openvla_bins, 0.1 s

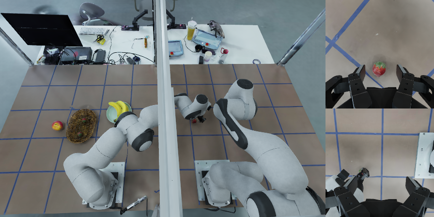R 355 49 1028, -1 48 88, 4 88 -48, 85. L 262 73 1302, 9 40 91, 68 65 -35, 57. Camera 1244, 2 -47 -88

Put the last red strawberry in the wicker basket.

128 128 128 128 128 128 255 128 128 128 128 128 128 172
